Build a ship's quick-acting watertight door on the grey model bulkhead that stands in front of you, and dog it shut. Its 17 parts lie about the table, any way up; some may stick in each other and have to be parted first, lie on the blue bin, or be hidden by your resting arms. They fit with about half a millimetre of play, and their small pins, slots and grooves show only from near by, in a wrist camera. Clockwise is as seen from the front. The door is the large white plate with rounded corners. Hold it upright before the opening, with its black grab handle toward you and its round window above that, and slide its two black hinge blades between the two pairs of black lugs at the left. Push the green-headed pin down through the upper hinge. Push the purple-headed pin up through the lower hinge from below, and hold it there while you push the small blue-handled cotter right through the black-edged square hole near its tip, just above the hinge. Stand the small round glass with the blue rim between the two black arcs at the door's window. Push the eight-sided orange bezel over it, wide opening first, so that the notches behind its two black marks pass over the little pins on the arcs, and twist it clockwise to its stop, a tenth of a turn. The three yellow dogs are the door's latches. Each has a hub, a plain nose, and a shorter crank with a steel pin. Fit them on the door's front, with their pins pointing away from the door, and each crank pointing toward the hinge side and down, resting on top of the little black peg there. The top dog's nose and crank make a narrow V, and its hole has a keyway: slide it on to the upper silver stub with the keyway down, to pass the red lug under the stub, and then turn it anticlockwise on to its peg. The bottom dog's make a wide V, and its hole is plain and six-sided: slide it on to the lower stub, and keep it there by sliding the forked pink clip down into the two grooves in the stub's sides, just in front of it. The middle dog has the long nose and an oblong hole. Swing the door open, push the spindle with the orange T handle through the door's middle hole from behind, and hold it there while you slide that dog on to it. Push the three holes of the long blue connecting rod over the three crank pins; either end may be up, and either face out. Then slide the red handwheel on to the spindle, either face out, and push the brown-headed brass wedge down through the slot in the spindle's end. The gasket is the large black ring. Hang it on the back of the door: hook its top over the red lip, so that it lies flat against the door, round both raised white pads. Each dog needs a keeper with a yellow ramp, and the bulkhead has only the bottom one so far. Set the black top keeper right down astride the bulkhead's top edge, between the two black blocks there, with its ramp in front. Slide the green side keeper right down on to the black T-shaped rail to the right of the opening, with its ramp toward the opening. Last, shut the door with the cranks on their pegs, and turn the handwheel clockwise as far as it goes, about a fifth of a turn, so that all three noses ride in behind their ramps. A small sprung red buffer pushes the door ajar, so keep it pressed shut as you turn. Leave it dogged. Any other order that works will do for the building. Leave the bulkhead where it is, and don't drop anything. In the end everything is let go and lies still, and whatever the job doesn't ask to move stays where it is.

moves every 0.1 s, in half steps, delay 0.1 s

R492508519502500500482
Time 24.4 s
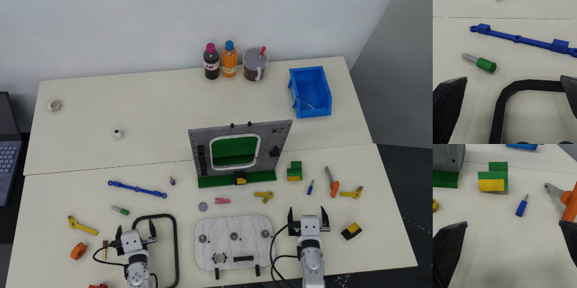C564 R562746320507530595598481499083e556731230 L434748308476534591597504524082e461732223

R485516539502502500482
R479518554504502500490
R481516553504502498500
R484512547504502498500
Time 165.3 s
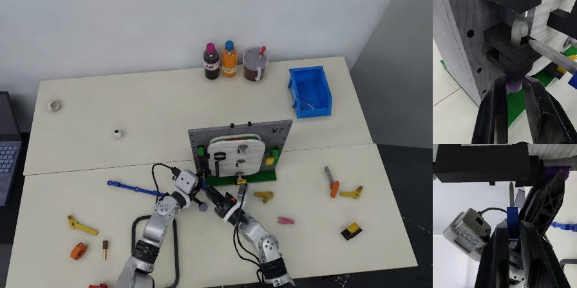C564 R485722328427501569500600499009e539730256 L487734341557538573579499438013e447713263

R502502502
R502502502
R502502502
hold
hold
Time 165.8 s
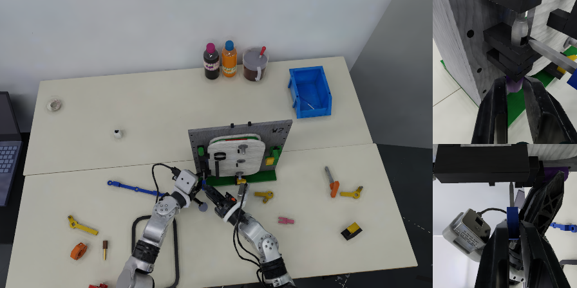C564 R485722329428501569501600499009e539730256 L487734341557538573579499438013e447713263

hold
R501502494
R501502488
R501500488
R500496498
R497496508
R499498512
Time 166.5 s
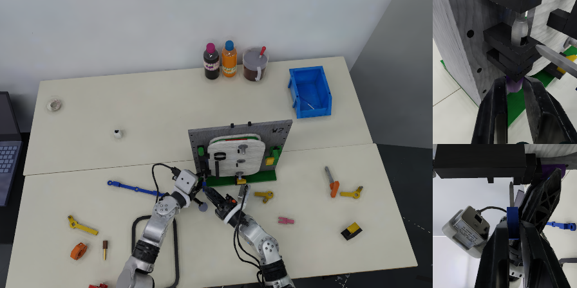C564 R485722328428500569500600500009e539730255 L487734341557538573579499438013e447713263

R499502508
R502502502
hold
hold
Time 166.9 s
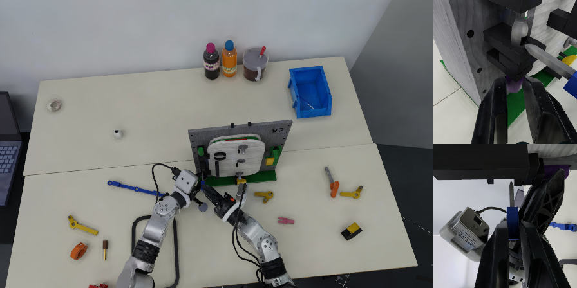C564 R485722328427501569501600500009e539730256 L487734341557538572579499438013e447713263

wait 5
R499500506
R499500512
R499502514
R499504508
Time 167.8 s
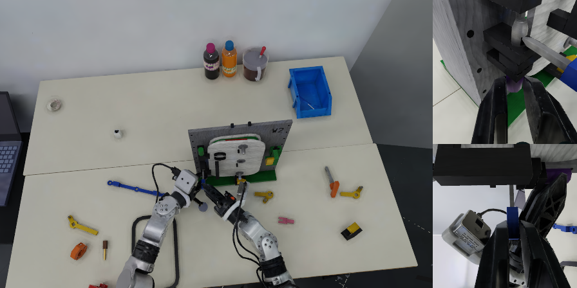C564 R484722329427500569501600500009e539729257 L487734341557538572579499438013e447713263

R503502506
R504502504
R504502504
R504502504
R504502504
R504500504
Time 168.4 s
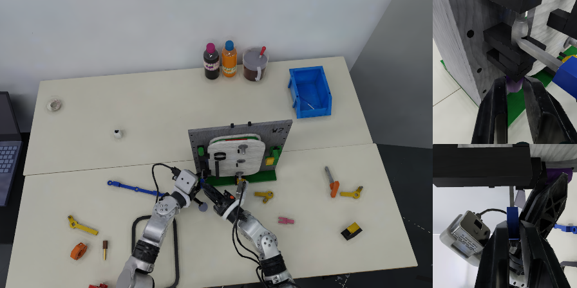C564 R484722330427500568500600500009e539729258 L487734341557538572579499438013e447713263

R504500502
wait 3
R502500496
R503500490
R503500488
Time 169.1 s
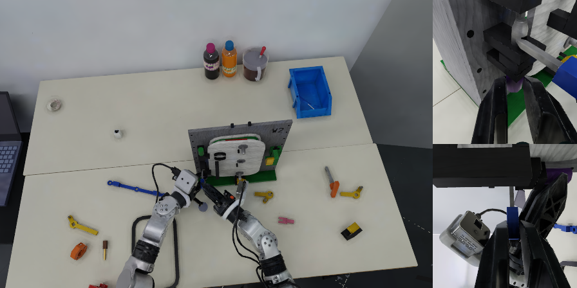C564 R485722329427501568501600500009e539729257 L487734341557538572579499438013e447713263

R501500492e501504492 Le500502498
R493498485
R492500479
R488500477
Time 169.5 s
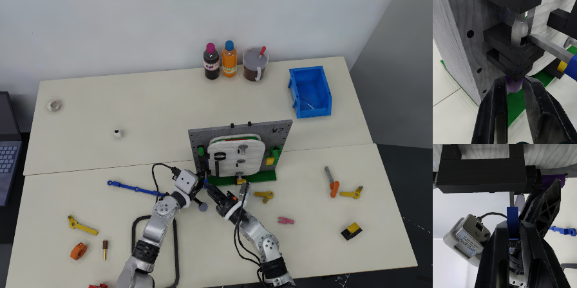C564 R487722330429501571500600499009e539730256 L487734341557538572579499438013e448713263

R486498481502494500492
R485498485502494500492
R485498487502494500492
R485498487502494500492
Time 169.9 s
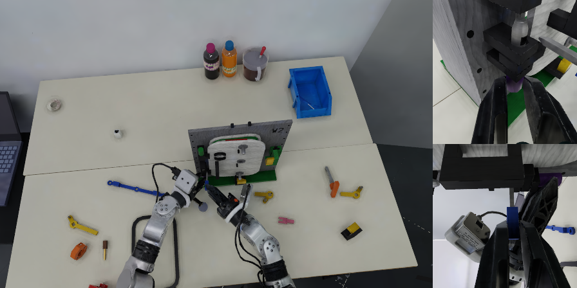C564 R487722329430501571500600499009e539730255 L487734341558538572579499438013e448713263

R485498489502494498492
R489498491
R493500493
R496500496
